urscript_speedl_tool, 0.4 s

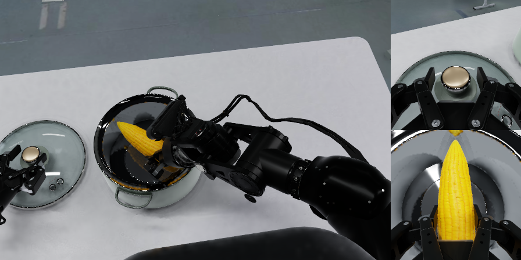R -88 825 370, -46 81 35, 58 -2 82, 54. L -387 852 373, 30 37 88, 95 0 -32, 66. Camera 911, 0 89 45, 100 0 0

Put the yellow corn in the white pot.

speedl(in_tool([-0.015, 0.000, 0.020, 0.01, 0.00, 0.01]), a=5) # right
rq_move(58) # right
speedl(in_tool([0.000, 0.000, 0.000, 0.00, 0.00, 0.00]), a=5) # left
rq_move(63) # left
